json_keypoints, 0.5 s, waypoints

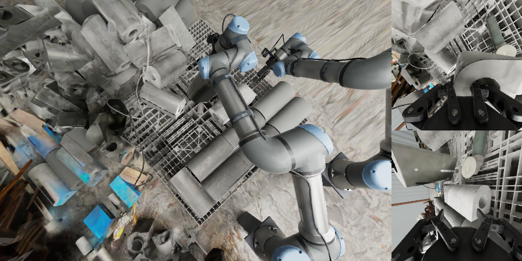R 659 -272 186, -2 84 -55, 1 -55 -84, 87. L 825 -24 323, 14 37 -92, -44 -81 -39, 39. Camera 458 331 1204, 17 -14 -97, -61 -79 1
{"right": {"points": [661.8, -372.5, 251.6, 658.8, -242.8, 231.0, 659.6, -301.2, 141.2]}, "left": {"points": [808.6, -67.8, 433.1, 812.1, -47.3, 311.3, 838.0, 0.0, 334.2]}}

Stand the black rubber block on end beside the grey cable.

{"right": {"points": [662.0, -372.7, 251.3, 658.8, -242.8, 231.0, 659.6, -301.5, 140.8]}, "left": {"points": [821.5, -78.3, 413.8, 832.3, -47.2, 297.6, 844.7, -25.4, 307.8]}}
